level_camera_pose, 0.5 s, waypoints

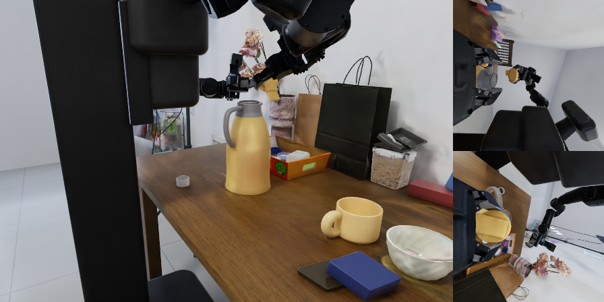R 117 70 938, -37 50 78, 83 -21 52, 74. L 68 84 1130, 24 -21 -95, -97 -11 -22, 58. Camera 429, 0 29 96, 100 0 0
R529518485463550578583479552074 L517521533524479405403489478058

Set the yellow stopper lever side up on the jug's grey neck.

R528520485464576554570484569033 L515521536524479405403489478058
